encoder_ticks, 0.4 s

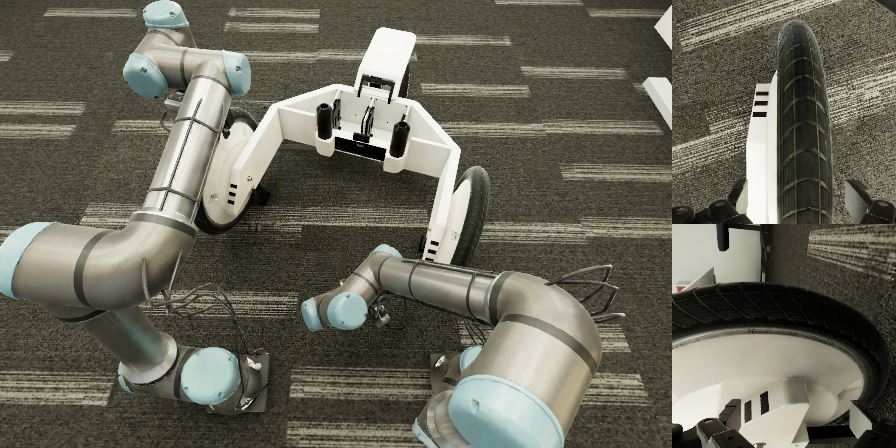R joints 138 -84 129 -73 -155 65, 256 -186 186, 42 -88 -20, -9 18 -98, 88. L joints 82 -77 70 -81 -91 11, 590 357 383, -1 -1 -100, 33 94 -2, 80. Camera -104 37 1076, 50 -1 -86, -1 -100 1
3623,1091,3520,1220,287,2788,88,2979,1167,2839,1121,1014,2175,80

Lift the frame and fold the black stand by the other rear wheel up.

3623,1095,3522,1223,286,2792,88,2985,1163,2824,1102,996,2182,80
